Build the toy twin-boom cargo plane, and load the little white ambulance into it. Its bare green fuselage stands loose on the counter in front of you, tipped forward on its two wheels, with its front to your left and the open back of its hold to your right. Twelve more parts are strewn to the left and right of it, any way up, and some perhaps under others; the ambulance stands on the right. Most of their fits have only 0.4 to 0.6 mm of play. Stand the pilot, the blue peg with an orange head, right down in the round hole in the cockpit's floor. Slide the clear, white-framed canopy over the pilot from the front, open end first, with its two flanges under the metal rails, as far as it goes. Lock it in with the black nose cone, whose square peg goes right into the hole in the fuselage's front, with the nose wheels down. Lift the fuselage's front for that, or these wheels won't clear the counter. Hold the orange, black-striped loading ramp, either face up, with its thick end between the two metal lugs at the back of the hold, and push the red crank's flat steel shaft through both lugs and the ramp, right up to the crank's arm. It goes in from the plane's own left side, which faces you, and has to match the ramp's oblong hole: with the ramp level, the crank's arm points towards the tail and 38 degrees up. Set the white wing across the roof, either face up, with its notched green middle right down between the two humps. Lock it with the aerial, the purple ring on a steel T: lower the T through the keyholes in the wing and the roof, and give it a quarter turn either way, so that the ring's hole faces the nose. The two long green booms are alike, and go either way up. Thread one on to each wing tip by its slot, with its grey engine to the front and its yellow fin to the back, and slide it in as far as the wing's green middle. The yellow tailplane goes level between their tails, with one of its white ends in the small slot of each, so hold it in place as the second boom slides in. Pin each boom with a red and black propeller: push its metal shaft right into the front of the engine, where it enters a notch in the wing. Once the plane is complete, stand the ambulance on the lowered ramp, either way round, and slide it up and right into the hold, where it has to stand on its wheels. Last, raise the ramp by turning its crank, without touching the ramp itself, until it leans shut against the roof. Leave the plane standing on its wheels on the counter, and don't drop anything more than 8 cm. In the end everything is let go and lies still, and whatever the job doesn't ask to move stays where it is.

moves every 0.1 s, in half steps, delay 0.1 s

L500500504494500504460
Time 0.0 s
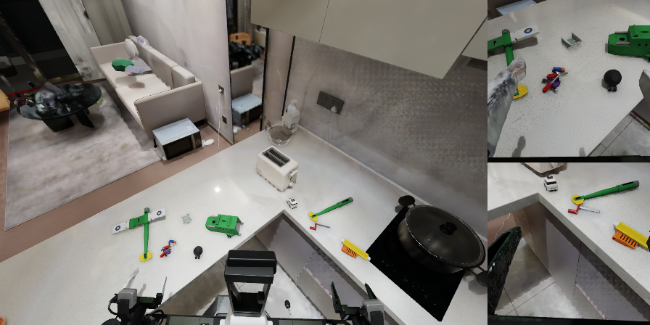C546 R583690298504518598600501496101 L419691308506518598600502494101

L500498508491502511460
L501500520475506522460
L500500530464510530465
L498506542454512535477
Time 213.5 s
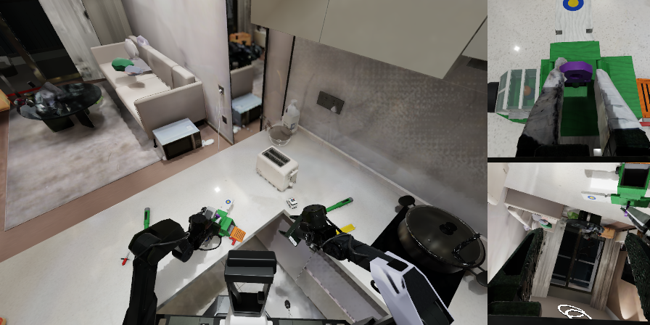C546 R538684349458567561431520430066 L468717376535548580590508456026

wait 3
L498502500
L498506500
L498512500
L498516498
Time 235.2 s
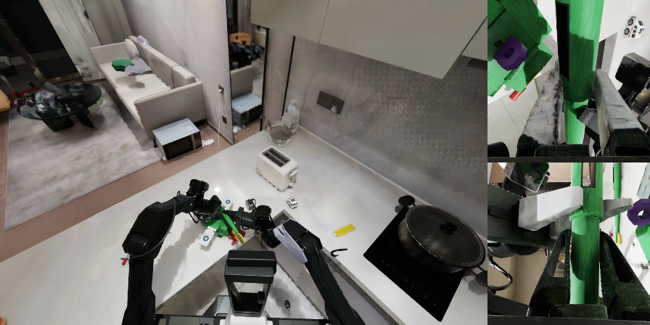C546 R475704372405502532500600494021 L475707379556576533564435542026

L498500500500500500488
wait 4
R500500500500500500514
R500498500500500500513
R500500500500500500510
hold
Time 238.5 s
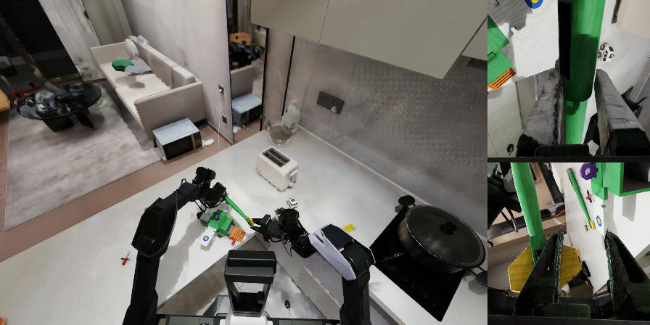C546 R507698356418537544521590463032 L480696390546577543555436554026

R590402425475518477500 L555564591506464500490
R584408435479518479500 L551586577504470500490
R560426460489514487500 L543598556502476500490
R539448478496510492500 L539600546502480500490
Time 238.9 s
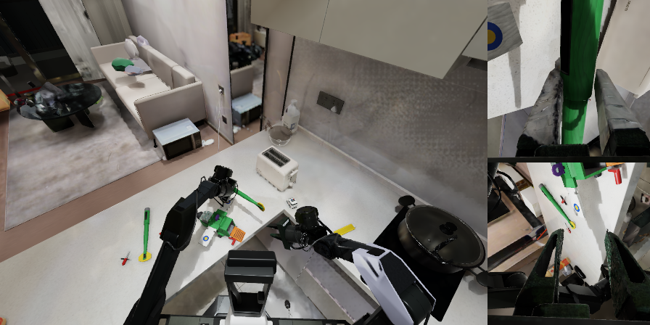C546 R523686343432559543530576442032 L489707407533575557540434564026

R517476491 L528584530502484500490
R508490498 L521570523504488500490
R502496500 L510546503
L504528492500498502490
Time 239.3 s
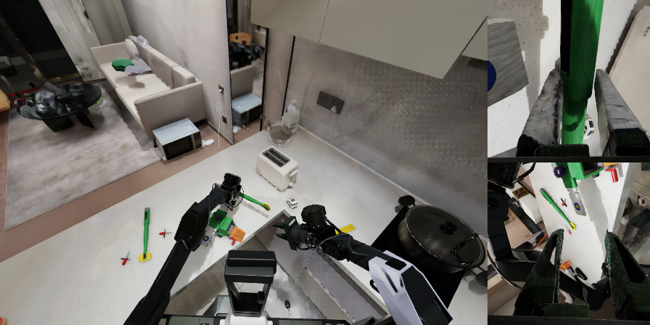C546 R527682341434562544530574441032 L493723412527575561534434567026

L497510486
L500494492
L500488496
L502490500
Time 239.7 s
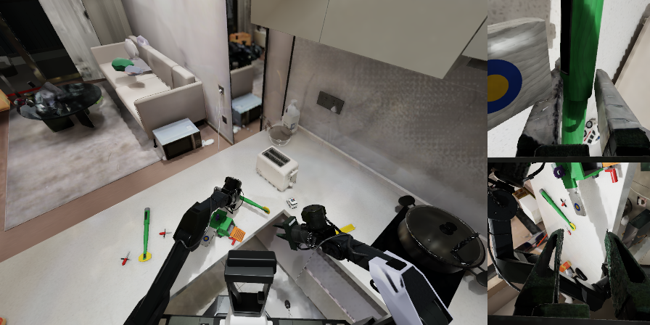C546 R527682341435562544530574440032 L493727411525576560534435568026

L504492502
L504492500
L502494500
L504494500
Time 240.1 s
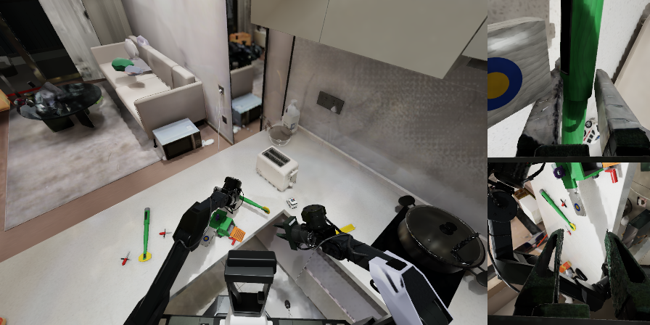C546 R527682341435562544530574440032 L493726410525576560534435568026

L502494500
hold
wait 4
L500502498502492504490
L498504494504486508490
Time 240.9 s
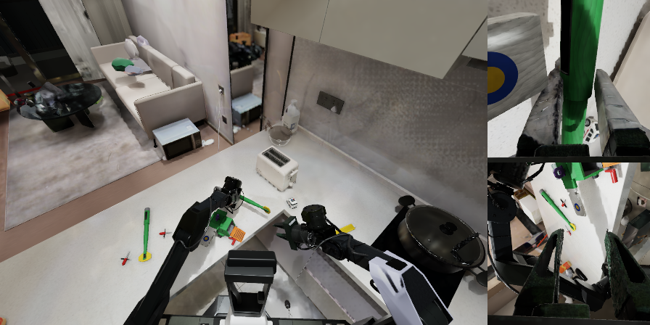C546 R527682341435562544530574440032 L493726411524575561533434567026

L501504486504492506490
L501502482
L495498490
L496498498
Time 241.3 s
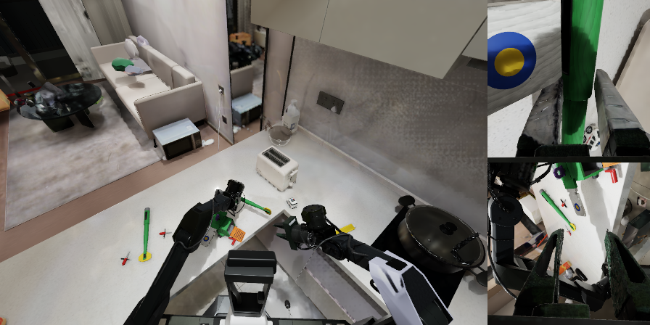C546 R527682341435562544530574440032 L492727408519574564532434568026

hold
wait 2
L498500502500496500490
L498498504502492502490
hold
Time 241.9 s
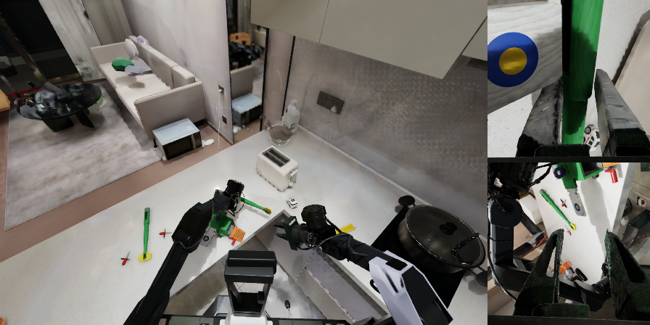C546 R527682341435562544530574440032 L492726409518574565531433568026

L502504498
L500508496
L498508498
hold
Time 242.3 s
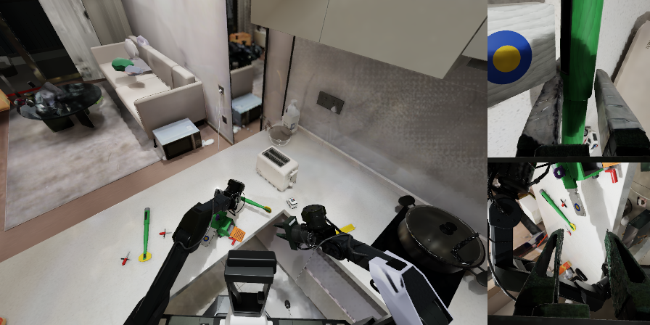C546 R527682341435562544530574440032 L492725409516573566530433568026

hold
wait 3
L502502500
L502502500502498502490
L504502500
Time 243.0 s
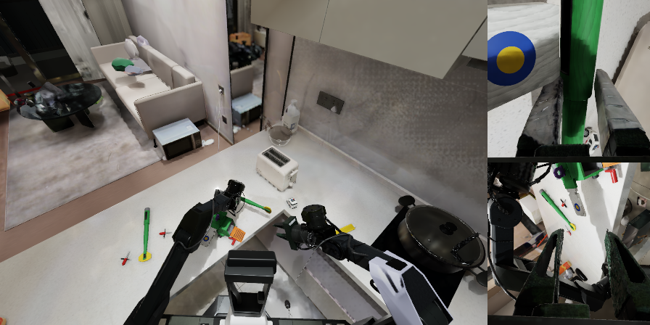C546 R527682341435562544530574440032 L492726409516574566530433568026

L506502498
L506502498
hold
hold
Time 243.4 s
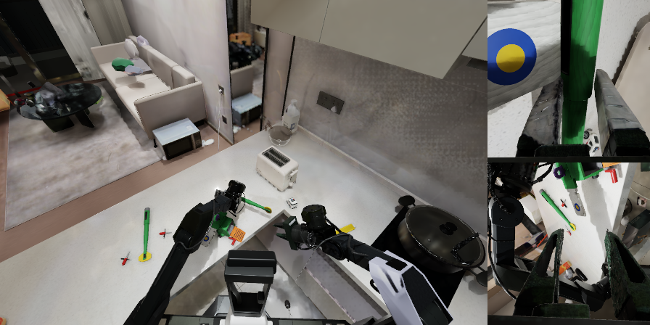C546 R527682341435562544530574440032 L492726409515573566530433567026

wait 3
L500500498
L498500492
L495498488
L495494488
L496488492
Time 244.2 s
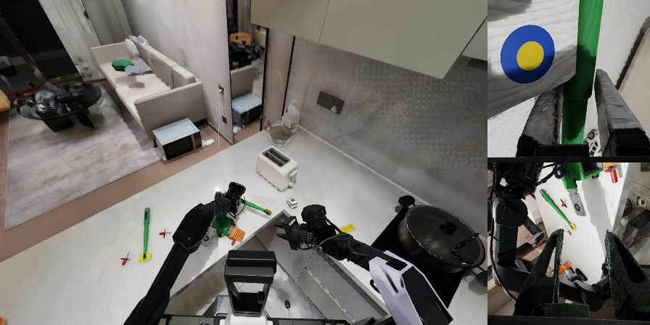C546 R527682341435562544530574440032 L492728407515574566531433568026

L496490496
L496490498
L498492498
L498494498
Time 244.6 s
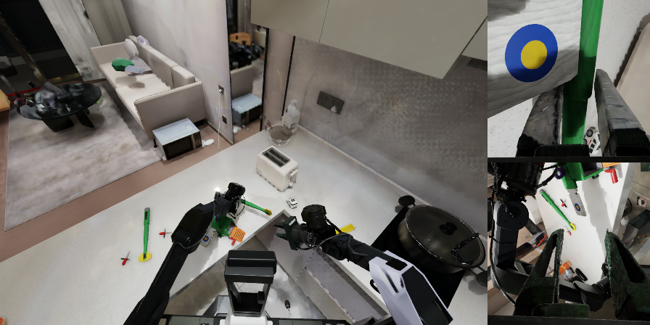C546 R527682341435562544530574440032 L492727406515573567530432567026

L498494498
L498494498
L498494498
L498496500
hold
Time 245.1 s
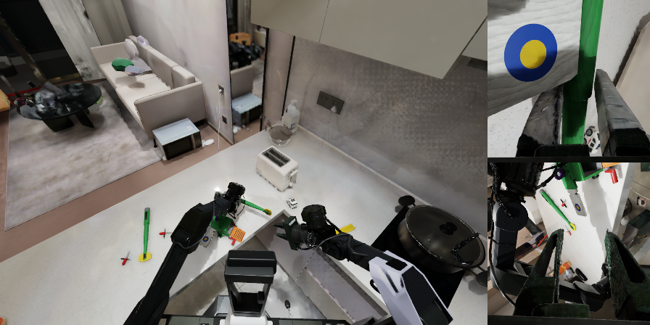C546 R527682341435562544530574440032 L492726406515573567530432567026

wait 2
L498500496502500500490
L496500492506502500490
L493498488
L493500482
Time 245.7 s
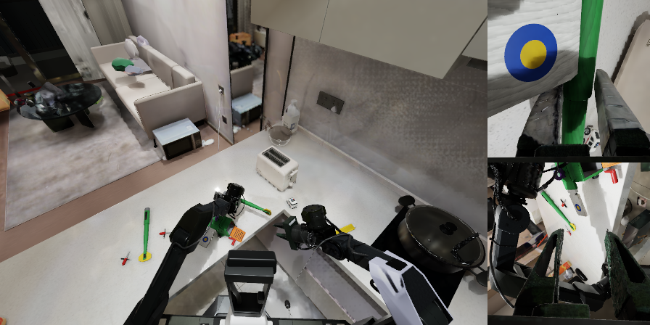C546 R527682341435562544530574440032 L491725406516571569530430565026

L493502480
L495496482
L495488486
L497482490
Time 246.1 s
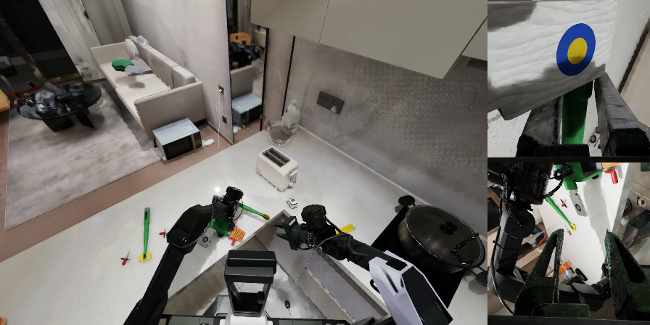C546 R527682341435562544530574440032 L489728401515573566532433567026

L498482494
L500484496
L502486500
L504486504
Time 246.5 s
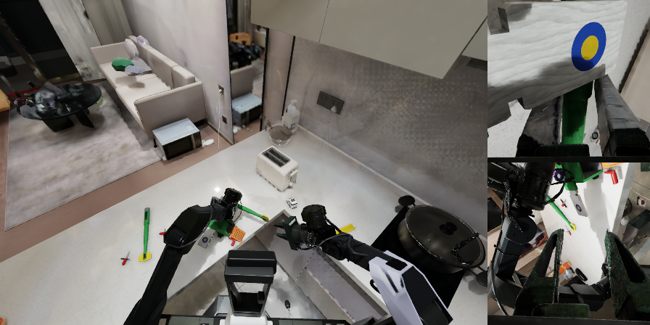C546 R527682341435562544530574440032 L488727399515573567532433567026

L506486506
L506486506
L506488506
L506488506
L504488506
L504488506
L504490506
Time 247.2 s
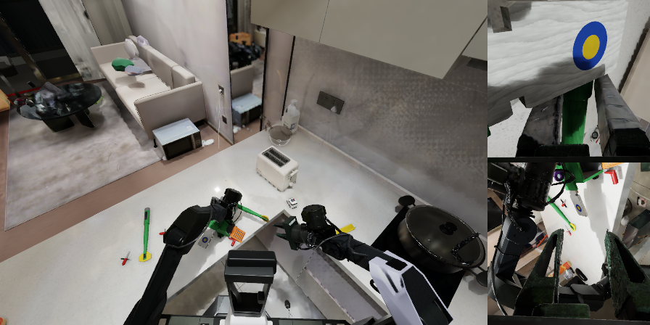C546 R527682341435562544530574440032 L488727399515573567532432567026

L504490504
L502494504
hold
hold
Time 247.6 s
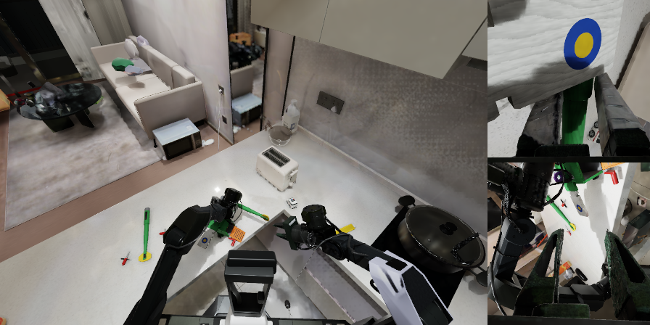C546 R527682341435562544530574440032 L488726399516572568531431566026

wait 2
L498500500500498502490
L498500500500494504490
L498500496500488508490
L498502494501486510490
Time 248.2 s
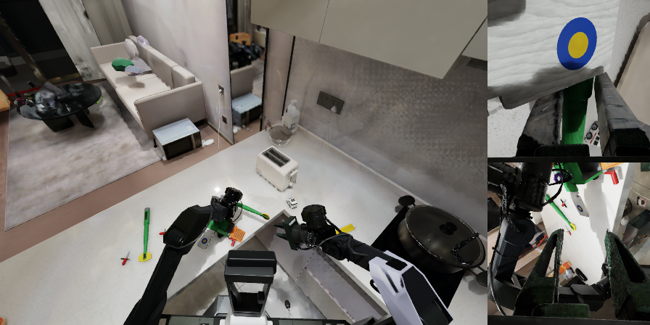C546 R527682341435562544530574440032 L488724400513571569530431566026

L500506492499486512490
L498508492499486512490
L500510492499490510490
L502514492497492510490
